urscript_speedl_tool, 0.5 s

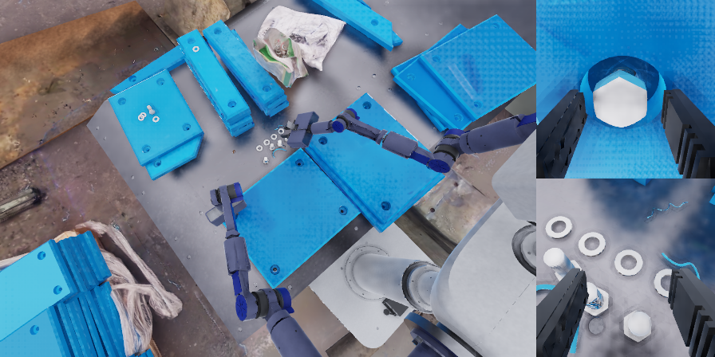R 69 1106 488, -65 72 23, 36 2 93, 36. L -159 1141 123, 7 99 -11, 82 0 57, 34. Camera 1196, -1 97 24, 100 1 0

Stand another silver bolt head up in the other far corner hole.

speedl(in_tool([-0.074, 0.020, 0.048, -0.03, -0.18, 0.01]), a=5) # right
rq_move(158) # right
speedl(in_tool([-0.016, 0.024, -0.105, -0.19, 0.00, 0.01]), a=5) # left
rq_move(150) # left
